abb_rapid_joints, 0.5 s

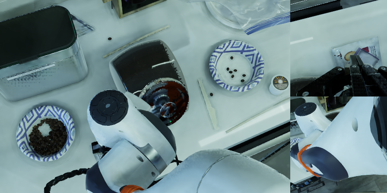R joints 15 1 29 -144 -2 143 36, 329 323 74, -2 -2 -100, -16 99 -1, 4. Camera 105 267 1118, 33 0 -94, -1 -100 0
MoveAbsJ [15.1,0.6,29.2,-143.5,-2.0,143.4,36.0], vmax, fine, tool0;
g_MoveTo 3.7;

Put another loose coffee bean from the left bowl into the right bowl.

MoveAbsJ [14.6,-12.5,22.3,-157.4,6.8,146.5,5.3], vmax, fine, tool0;
g_MoveTo 0.0;
